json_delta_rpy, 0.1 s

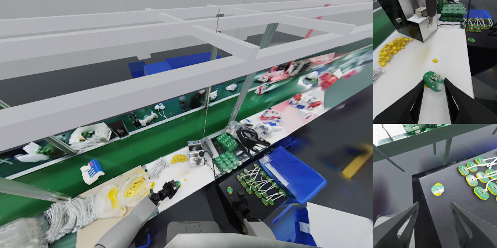R 319 -314 -37, 71 8 -70, 7 -100 -4, 68. L 389 136 45, 54 -62 -57, -78 -63 -5, 43. Base. Camera 157 60 1028, 65 0 -76, -1 -100 0

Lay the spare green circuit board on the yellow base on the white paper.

{"right": {"grip": 0.77}, "left": {"position": {"x": 1.2, "y": -0.6, "z": -4.9}, "rotation": {"roll": 0.1, "pitch": 0.3, "yaw": 0.3}, "grip": 0.46}}
